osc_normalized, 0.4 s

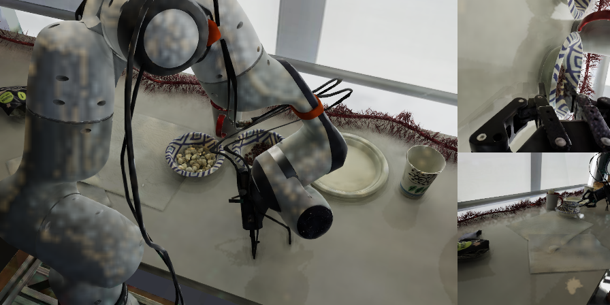R 465 -182 37, 70 46 -55, 46 30 84, 29. Camera -268 -374 912, 63 25 -73, 37 -93 0

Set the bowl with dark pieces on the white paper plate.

[0.051, 0.033, -0.037, 0.000, 0.000, 0.000, 0.34]
